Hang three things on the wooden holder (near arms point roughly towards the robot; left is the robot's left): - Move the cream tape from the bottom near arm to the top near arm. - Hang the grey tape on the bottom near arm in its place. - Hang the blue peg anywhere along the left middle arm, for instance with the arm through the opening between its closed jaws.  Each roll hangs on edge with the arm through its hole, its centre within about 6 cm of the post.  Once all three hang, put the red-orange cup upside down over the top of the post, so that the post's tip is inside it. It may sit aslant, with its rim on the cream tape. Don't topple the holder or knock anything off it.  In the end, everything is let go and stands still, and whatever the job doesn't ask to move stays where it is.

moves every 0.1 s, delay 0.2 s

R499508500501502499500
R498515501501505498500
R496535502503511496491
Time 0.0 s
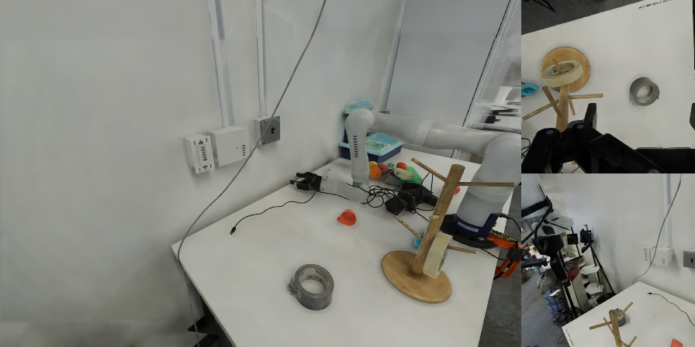C527 R593526315478598501412480457086e673457214

R494553503505516495491
R493568504507521492486
R495577505508523491493
R496579506509525490487
R496579507509526491492
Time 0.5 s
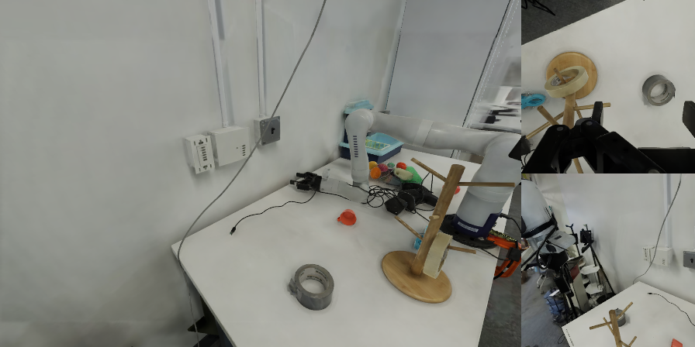C527 R590544314484598507405486473069e669456215

R496578509510527490485
R495577510511529490491
R493571512512530490490
R491566513512530490500
R490556515513529491500
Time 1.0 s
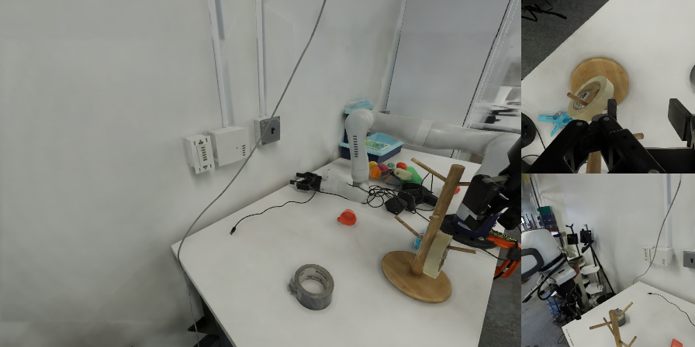C527 R588570316500598520400500502052e657454221

R488548516513528491500
R485537519514528492500
R483530521514529492500
R484523522515529491500
R484520523515529490500
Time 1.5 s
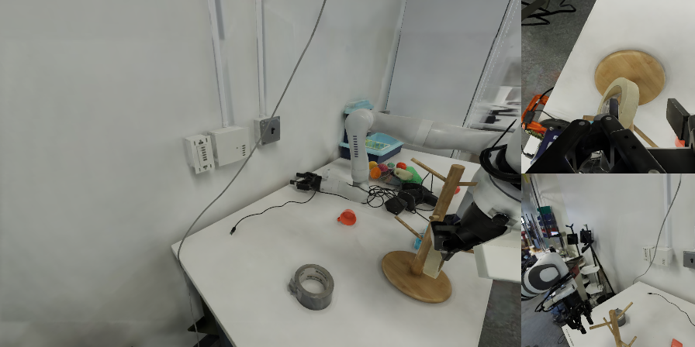C527 R588590319526590535409511541049e642455241

R486519523515527490500
R487520521514526491500
R490522519512522492500
R494523519511519493500
R499521518507513495500
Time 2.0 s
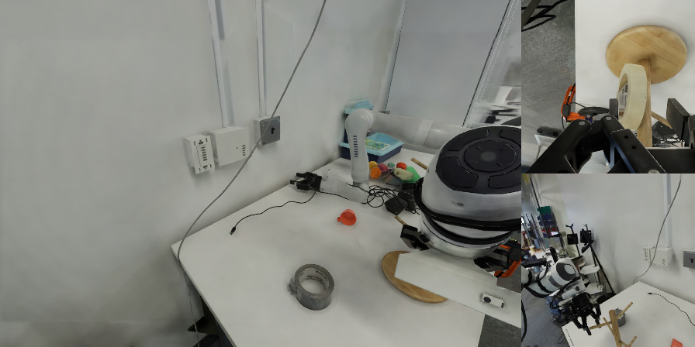C527 R586596325549579538429511570049e634461262

R503519517505508497500
R504513514503504498500
R504507511502502498500
R502501508
R500498506
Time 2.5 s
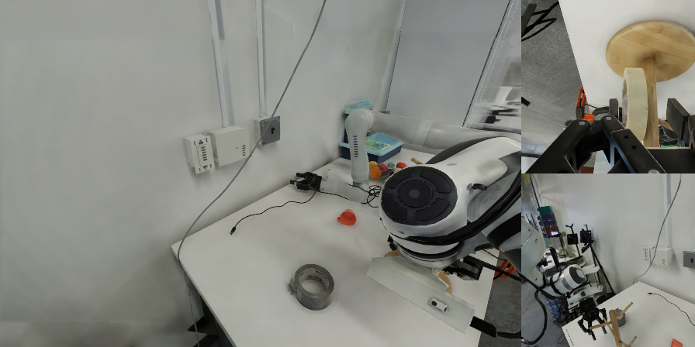C527 R587604328556575535438510578049e629468274

R499496506
R499496505
R499496505
R499497504
R499499503
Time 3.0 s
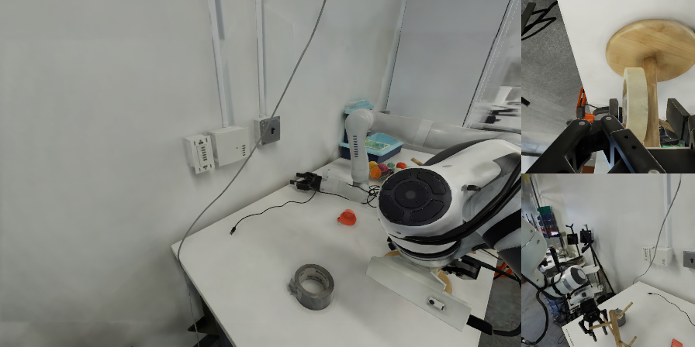C527 R587604329556575535438510578049e629468274

hold
hold
hold
hold
hold
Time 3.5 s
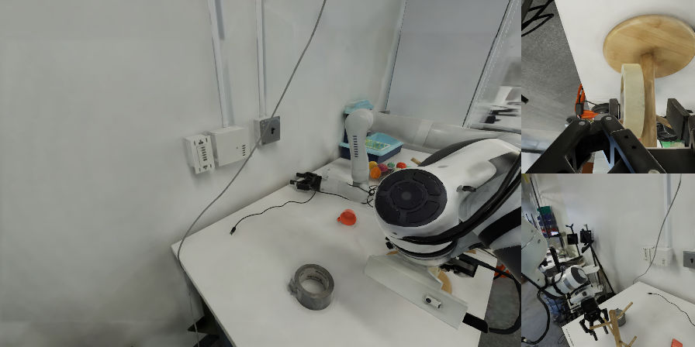C527 R587603330557574536438509578049e628468275

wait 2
R504505503
R508510506
R515521511
R520530514
R521535514
R520536512499500503500
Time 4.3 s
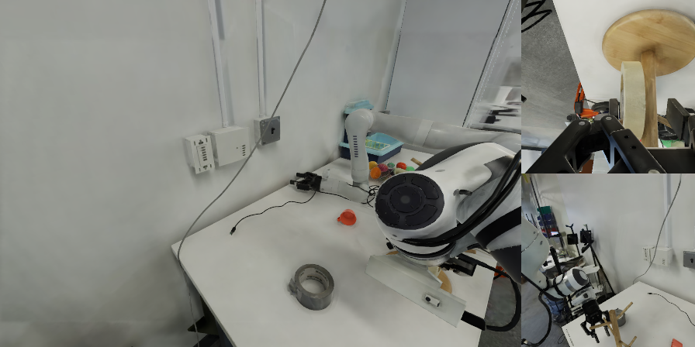C527 R590605332558572537438510578049e628470276

R517531508499500503500
R513526506499499504500
R509519503499499504500
R506513501498499504500
R503508498498500503500
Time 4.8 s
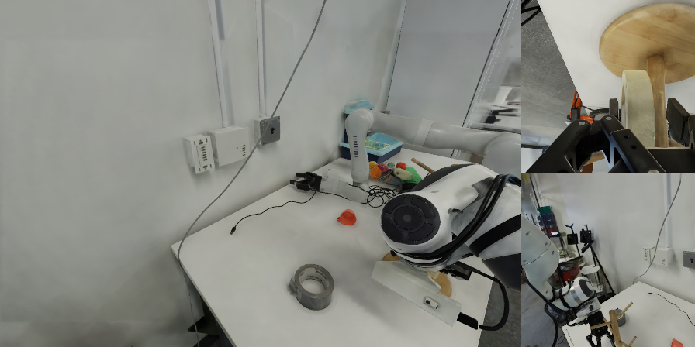C527 R597616338559572538438509578049e628474283

R502505497498500503500
R500504497499499503500
R500503497499499503500
R500503497499499503500
R500504496498500503500
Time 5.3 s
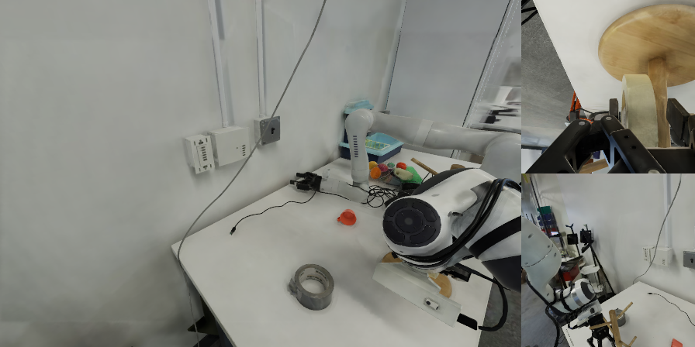C527 R598617339559572538438509578049e628475284

R501503497498500503500
R502501498
R502500499
R501498499
R500496499
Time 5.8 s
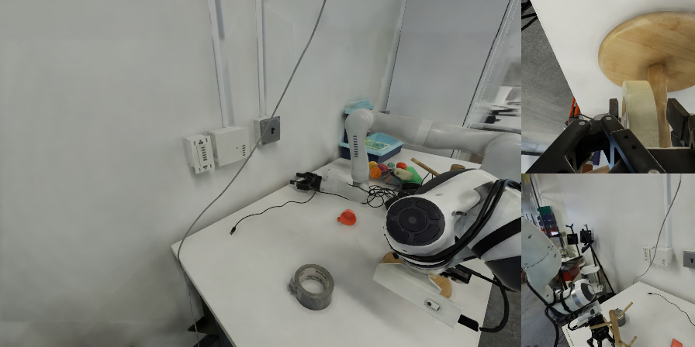C527 R598619338557574536438509578049e628475284

R499496499
R499496499
R499496499
R500497499
hold
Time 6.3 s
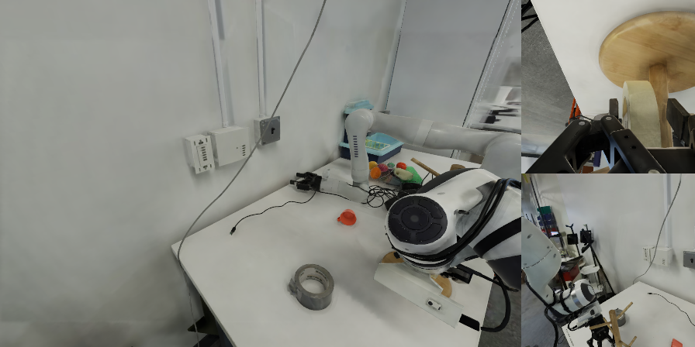C527 R598619338556574536438509578049e629475284

hold
hold
hold
hold
R500501500500500499460
R500501500500500499460
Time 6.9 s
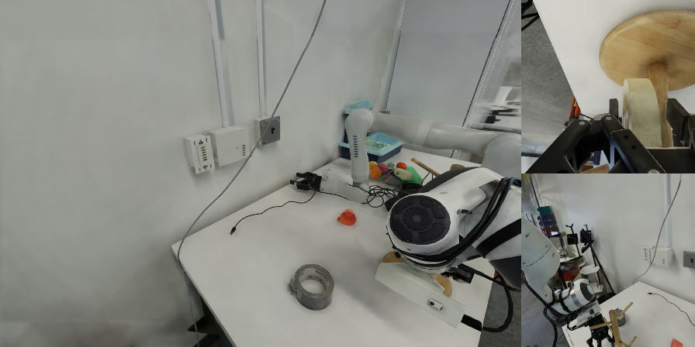C527 R598618338556574537438508578049e629474283

R500500500500500499460
R500500500500500499463
R500500500500500499472
R500500500500500499474
R500500500500500499474
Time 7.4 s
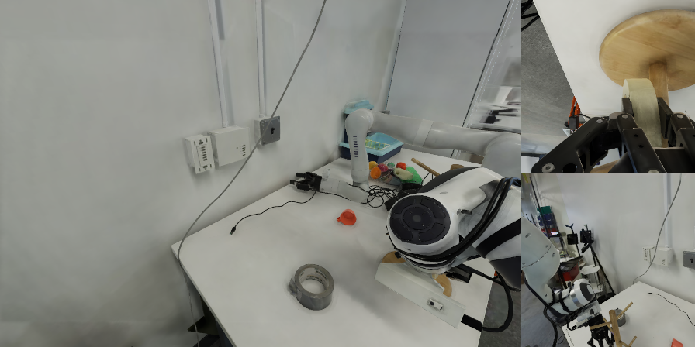C527 R598618338556574537438508578026e629474283

R500500500500500499474
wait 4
R500498500
R501495499
R502487497499501500490
R504479495499502500490
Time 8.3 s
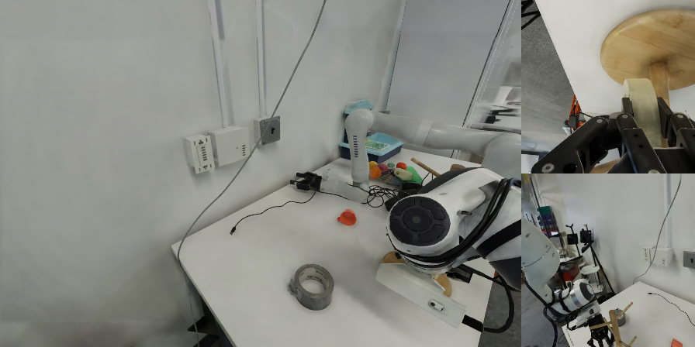C527 R598618337557574537438509578026e629474282

R510472488
R517466481499502499490
R525465472
R532465466
R535466463
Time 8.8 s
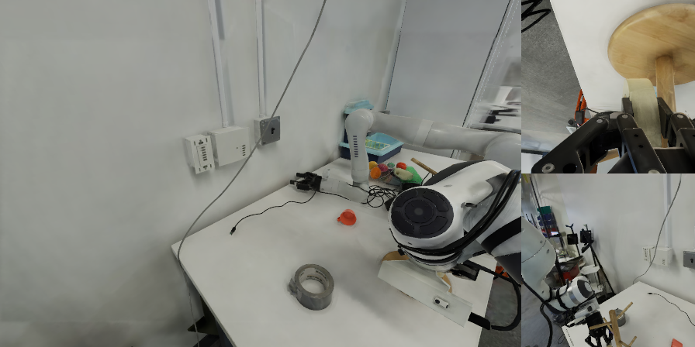C527 R599613334558574535439511578026e630471279

R537468462
R533462465499500501490
R530457468
R521442479498500502490
R513430490499499501490
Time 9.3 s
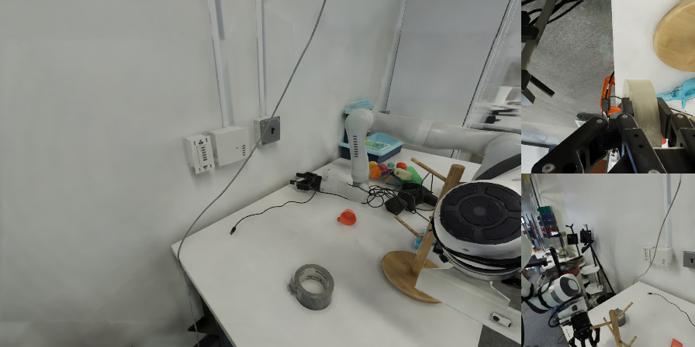C527 R610602320561572532441516579026e635461261

R507424498499499501490
R506422502499499500490
R505430501
R503438500499500499490
R501449500
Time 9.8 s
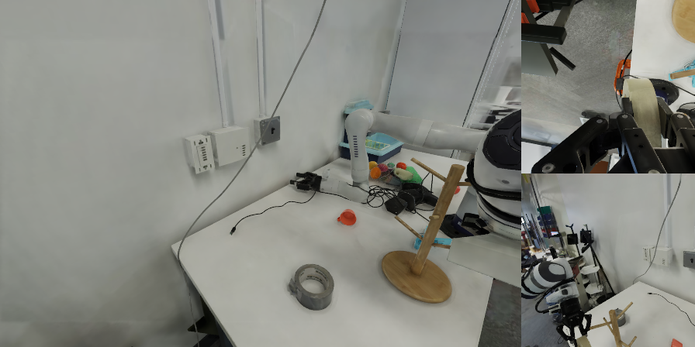C527 R612581318562573530440519578026e642454241

R500458501
R500470502
R500478502499501501490
R501486502
R500491502
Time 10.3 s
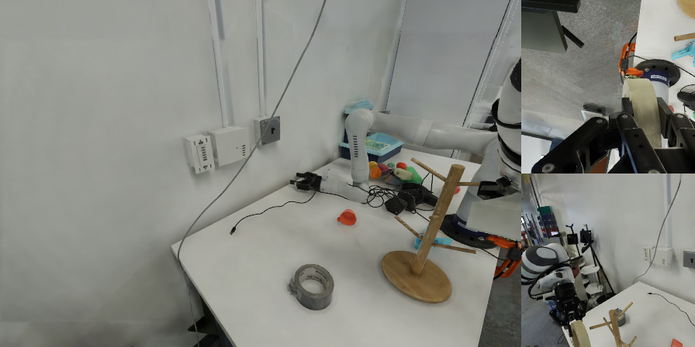C527 R613565318563572530440521577026e646454229

R500493502
R499494501
R499494501
R499494502
R499494502
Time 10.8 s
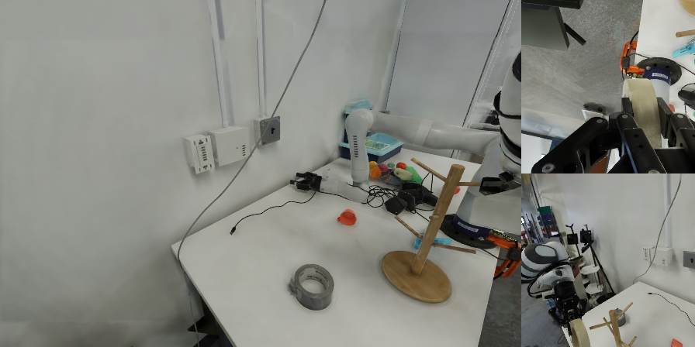C527 R613564318563572529440522577026e646454228

R500495501
R500497500
hold
hold
hold
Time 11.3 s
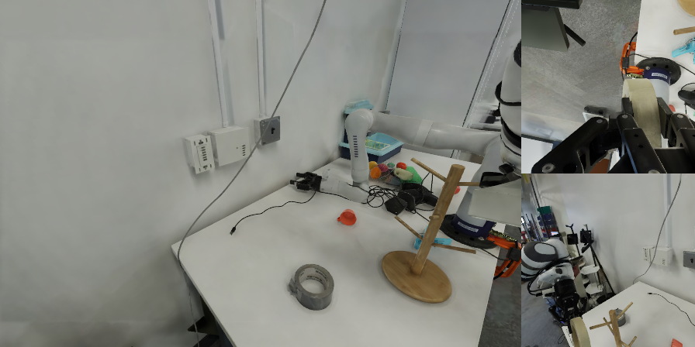C527 R613563318563573528441521578026e647454228

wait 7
R494506510
R487510521
R479513531
R474515539
R477514535
R478515533
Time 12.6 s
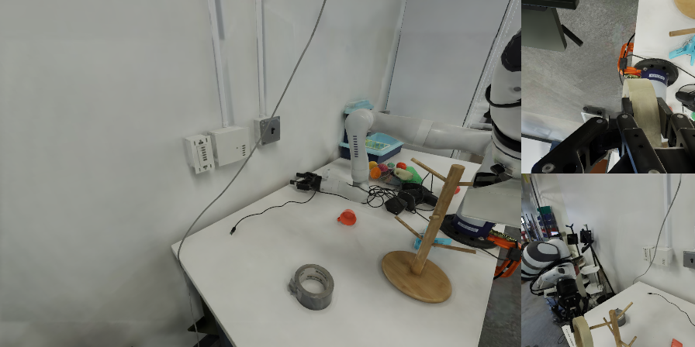C527 R611564321562573528440521577026e645454231

R480514529
R481511527
R484509523
R487509521
R489509518
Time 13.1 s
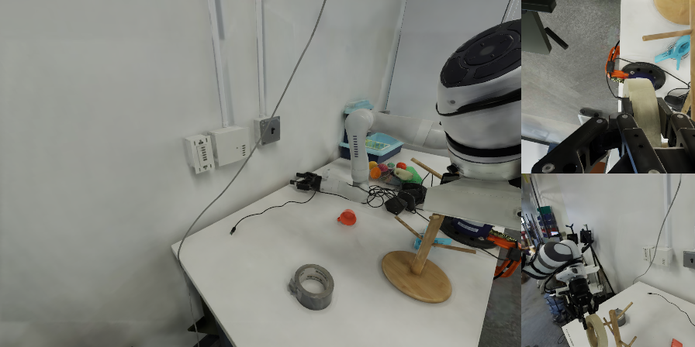C527 R604568329562574527440522577026e641455244

R491509517
R493508515
R493508515
R494509514
R494509514
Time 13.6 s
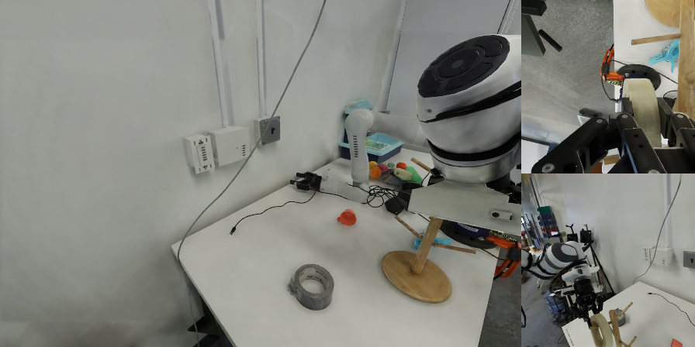C527 R602570331562574527440522577026e639456249

R495507513502501499520
R496505512502501499520
R496504511502501500520
R496504510503500500513
R497504509
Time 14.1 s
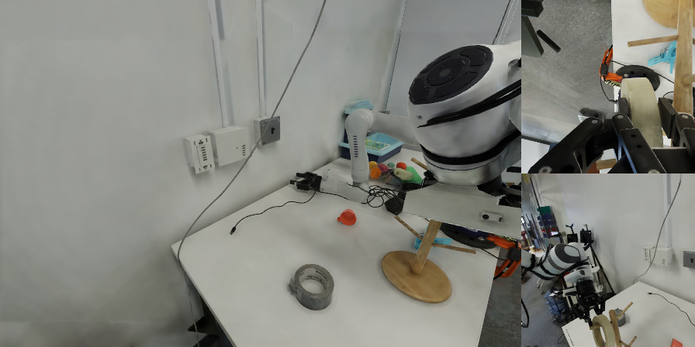C527 R601572333563573527440523577041e639456252

R497505508
R497504505
R497503503
R498501501
hold
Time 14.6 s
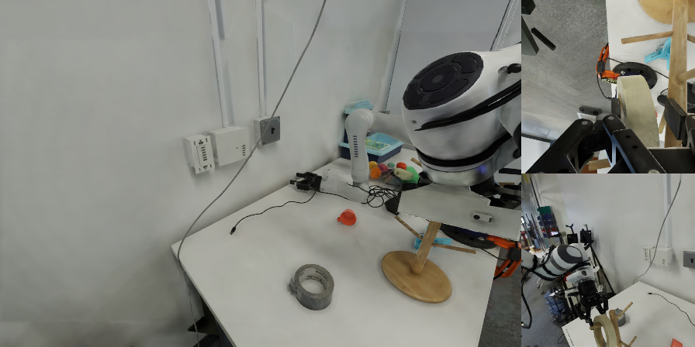C527 R601573335563572528441522577046e638457254

hold
R499499498
hold
hold
hold
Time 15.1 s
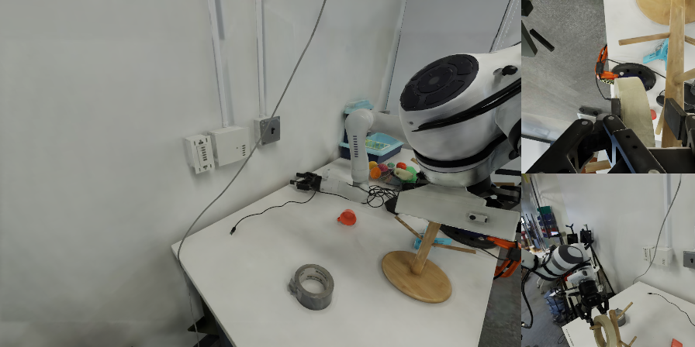C527 R600573335563573528440521577046e638457255

R502499500
R502499500
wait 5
R498495498
R494492496
R486482492
R478474487
R470466484497498498500
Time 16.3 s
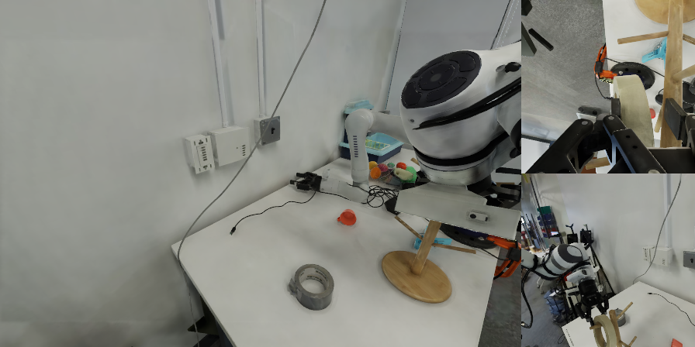C527 R599572335562572530440520577046e638457254

R464462480495496497500
R464471482488487491500
R467481486482478485500
R472496491477469480500
R474507498474464476500
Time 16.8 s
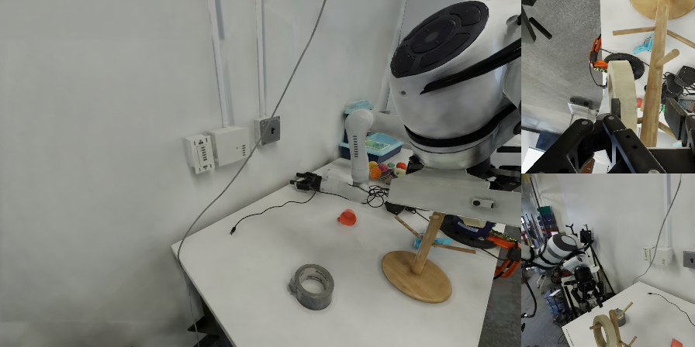C527 R590560332563570534434524571046e637457251

R476516504472458472500
R477520506471455470500
R476524507471454468500
R476526506472453467500
R474530505473452466500
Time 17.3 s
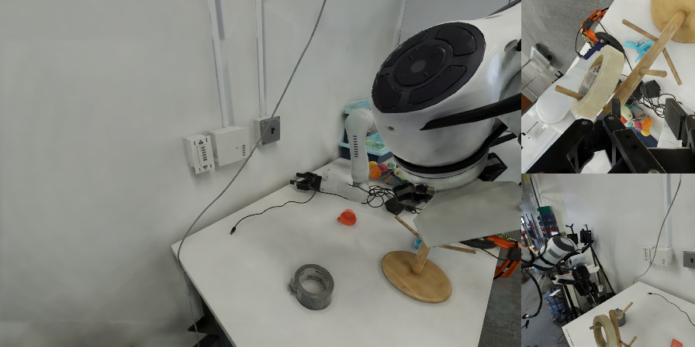C527 R581562331562562548424564515046e632459255

R473534503474451465500
R471539502476450464500
R471542501477450464500
R469546500479450463500
R468548500480450463500
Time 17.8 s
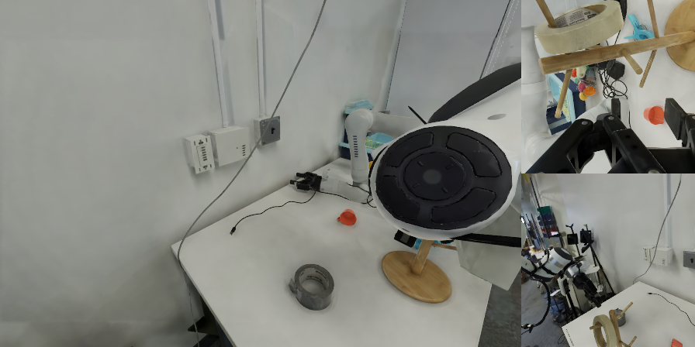C527 R572571333553555564461583461046e628462260

R467550499482450463500
R466552499483450463500
R466554499484450462500
R466556499485450462500
R466557499486450462500
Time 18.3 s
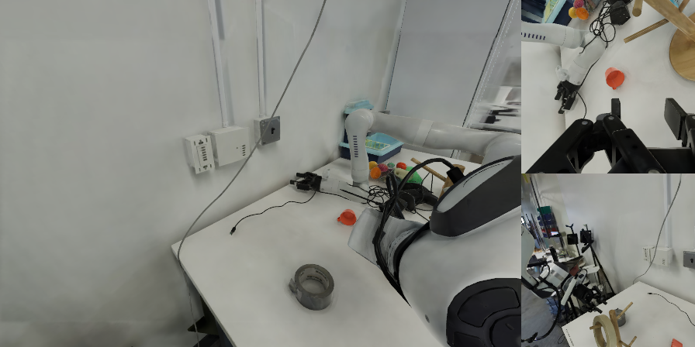C527 R561586333530552580532573440046e624466266

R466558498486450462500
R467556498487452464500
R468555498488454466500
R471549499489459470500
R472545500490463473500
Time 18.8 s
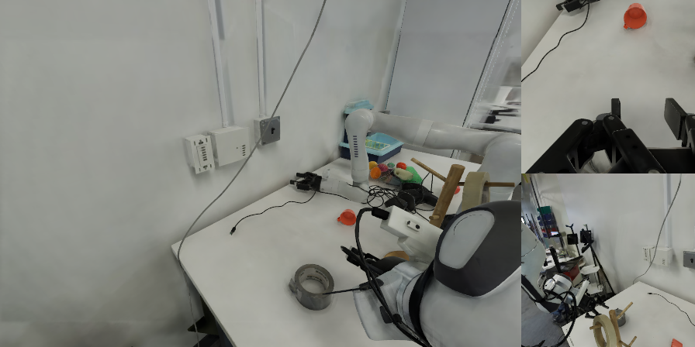C527 R549604332503559581589536471046e621472273

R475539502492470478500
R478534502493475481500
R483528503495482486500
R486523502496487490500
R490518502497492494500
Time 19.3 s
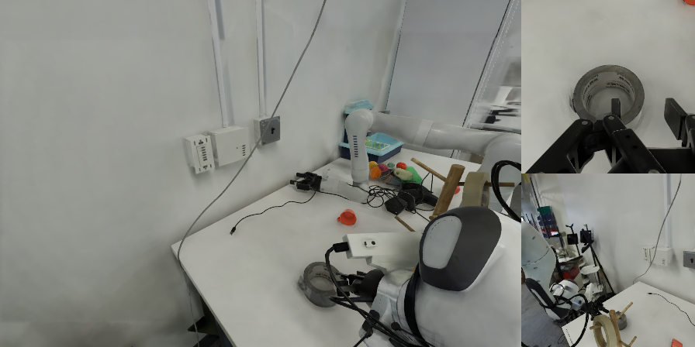C527 R542616331489568572599504511046e619477279

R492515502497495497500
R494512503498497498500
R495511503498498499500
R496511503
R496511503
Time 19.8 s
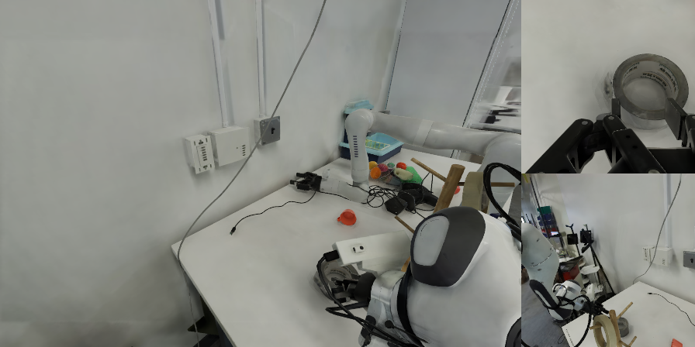C527 R540618331488570571599500517046e618479281

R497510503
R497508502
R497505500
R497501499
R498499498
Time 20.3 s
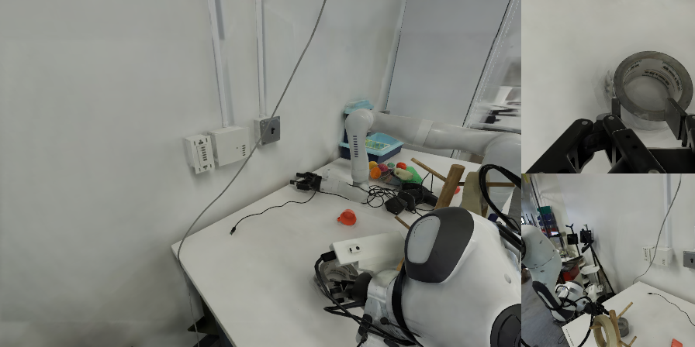C527 R540621332488571569598500518046e617480282

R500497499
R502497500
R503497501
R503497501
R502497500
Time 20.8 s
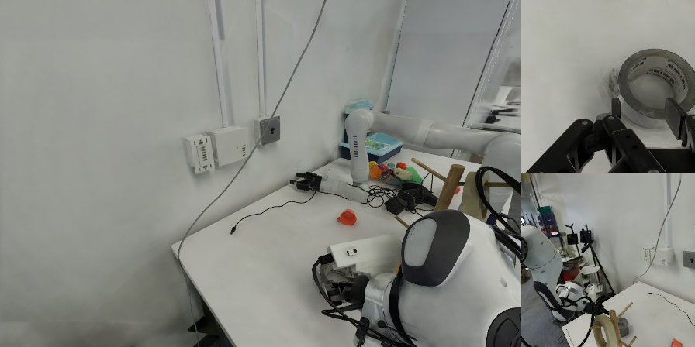C527 R539621331487571569598500518046e617481282

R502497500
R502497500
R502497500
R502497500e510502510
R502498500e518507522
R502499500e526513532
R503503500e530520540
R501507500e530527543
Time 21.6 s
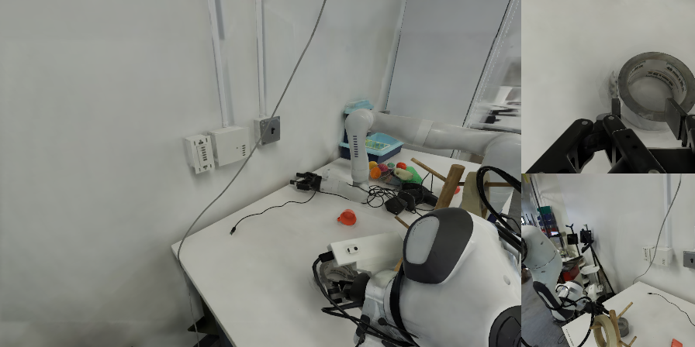C527 R539620332487571570598500518046e619481284

R499508499e529531543
R497506498e529533540
R496504498e528534537
R497501499e528534533
R498500499e528533530
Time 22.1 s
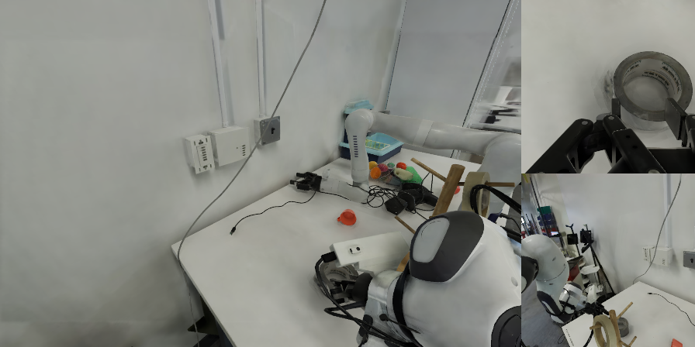C527 R540621332488571569598500518046e631490298

hold
hold
R502498499
R501496500
R501495500
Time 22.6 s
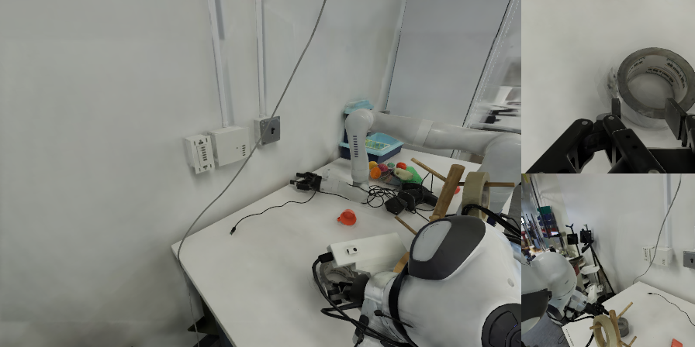C527 R539622332488572568599501517046e638499306

R501495501
R502497501
R502498502
R502498502
R502498502
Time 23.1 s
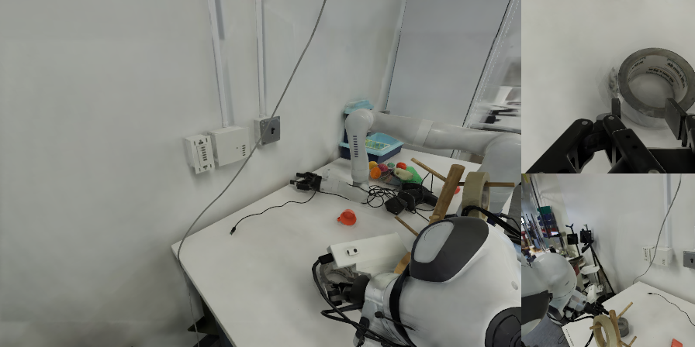C527 R539621331487571569598500518046e638499307

R502498502
R501498501
hold
hold
hold
hold
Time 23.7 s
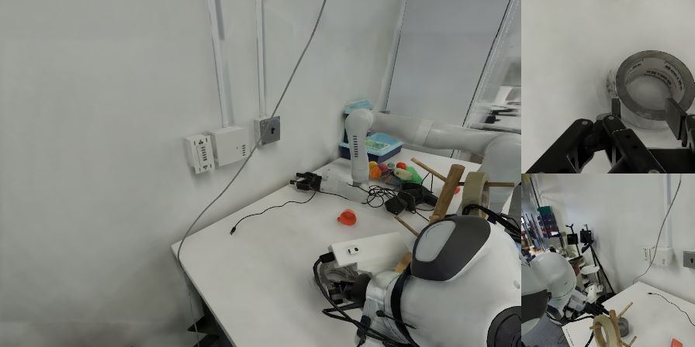C527 R539621332488571569598500518046e638499306

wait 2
R510502501500505500500
R520502503499510500500
R537505508499517500500
R550508512499524500500
R544515518499521500500
R533521523500515500500
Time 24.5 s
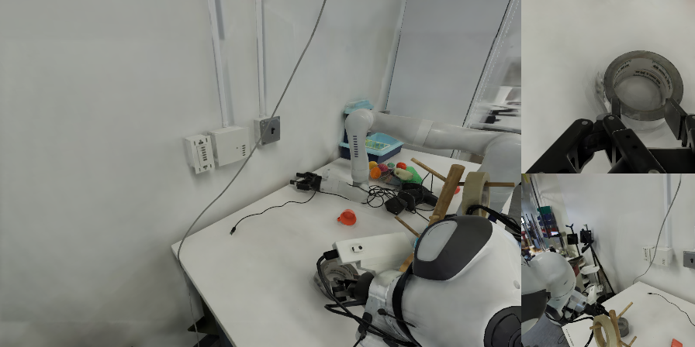C527 R544621333493571570599500510046e639498306

R520527525500509500500
R510530527499506500500
R501530525499504501500
R494531521498502502500
R491529514498501502500
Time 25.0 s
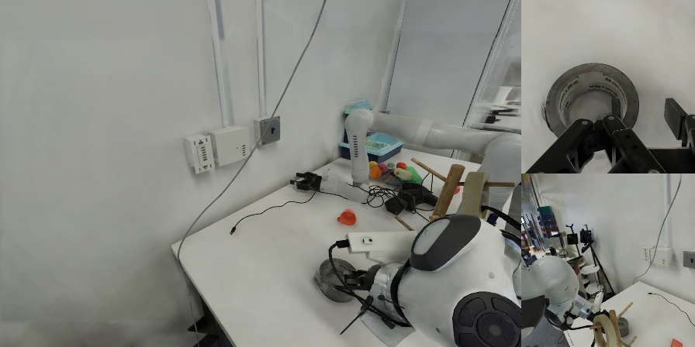C527 R557627343505570572600498495046e641500308

R490525508498501502500
R490520503
R490516500
R491513499
R492512499
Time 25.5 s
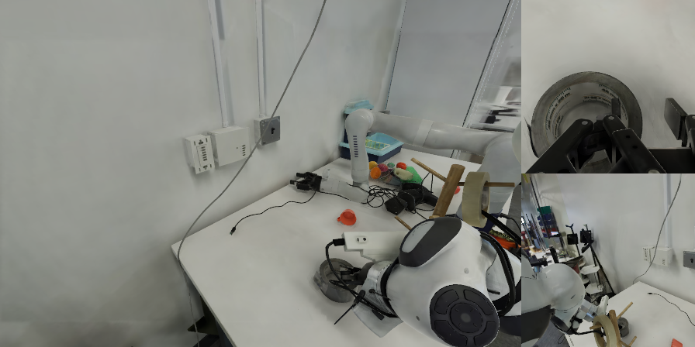C527 R557632347505570572600499494046e641504309

R494511499
R496509499
R498506500
R499502500
hold
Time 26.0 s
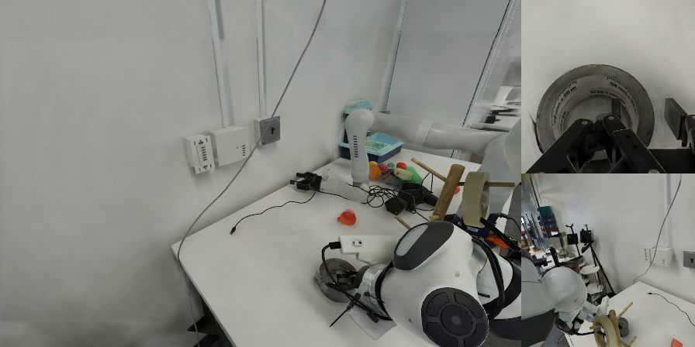C527 R555635347504571571600500494046e640507310

R501497500
R501497500
R501497500
R501497500
R501497500
R501497500
R501497500
R501497500
R501497500500500500460
R501497500500500500460
R501497500500500500460
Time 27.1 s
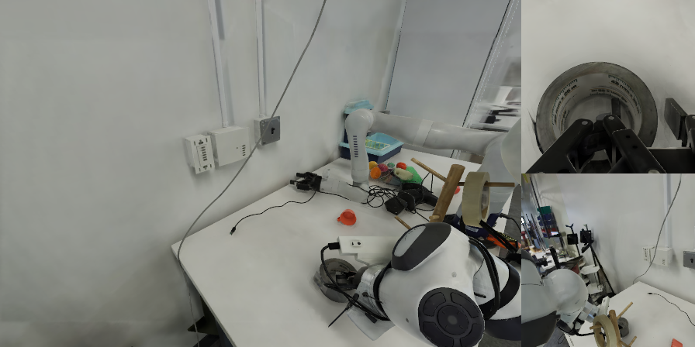C527 R555636347504571570600500494044e640508311

R501498499500500500467
R502499498500500499476
R502500498499500499480
R502500499500500499480
R502500499500500500480
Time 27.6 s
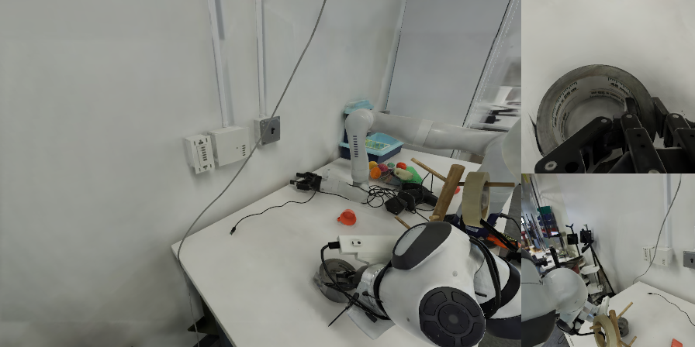C527 R554635347504571570600500494019e640507310

R502499500
R501500500
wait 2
R501494498
R500489494
R500474485
R499460477
R503448470500503501490
R508440466502505501490
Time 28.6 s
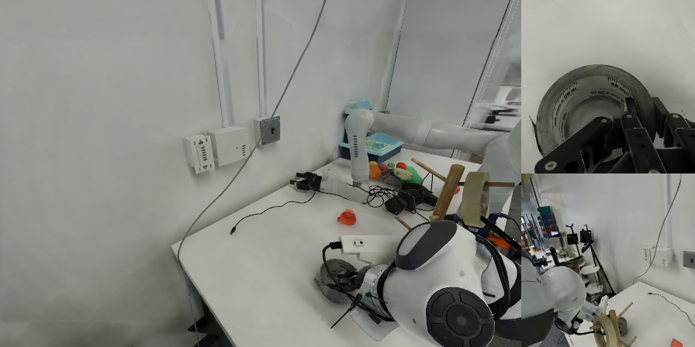C527 R554631344503572570600501495019e641504309

R522441461505513506490
R534446458507521511490
R547455456509529517490
R555463457510534520490
R558467459511536523490
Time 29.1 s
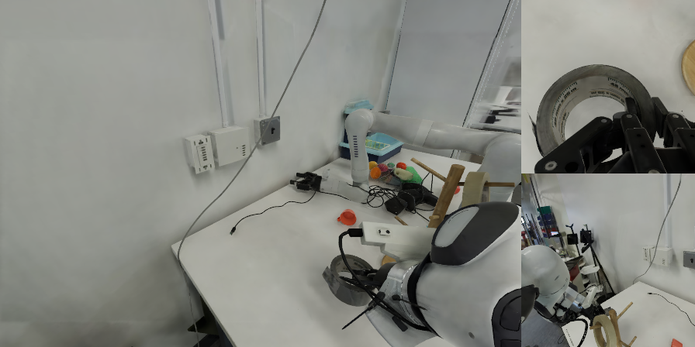C527 R557615331506571570598509482019e644492304

R558469461512538524490
R555470465512538525490
R552471469512539525490
R548474475511539525490
R546476480510539525490
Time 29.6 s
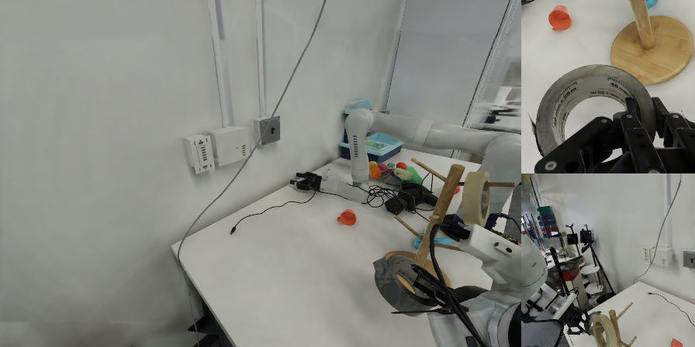C527 R578606313520567571575537444019e650483298

R543480488508539526490
R541484493507540526490
R538489501506540526490
R535493506505540526490
R530498511503540527490
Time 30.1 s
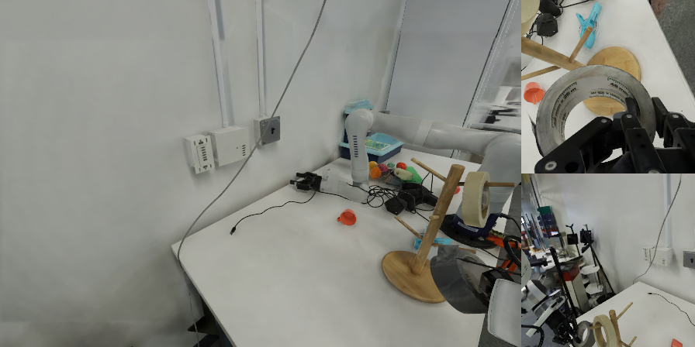C527 R598601305534569564522560423019e662479294

R526503514500540529490
R521506517499538529490
R518507518498536529490
R512505518499532526490
R508503519500528524490
